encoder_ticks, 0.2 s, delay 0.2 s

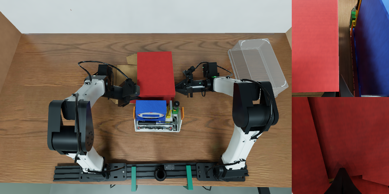R joints 4 123 66 -14 -75 26, 374 -68 73, 3 97 -24, -12 -24 -96, 0. L joints -3 107 62 -41 57 85, 319 98 94, 1 -84 -55, -100 -2 0, 2. Camera 32 53 820, 37 2 -93, 0 -100 -2
2091,3450,2795,1884,1194,2341,0,2011,3266,2754,1579,2694,3012,2

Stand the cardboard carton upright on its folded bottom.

1995,3490,2955,1542,1271,1909,0,2013,3264,2742,1576,2665,3010,0
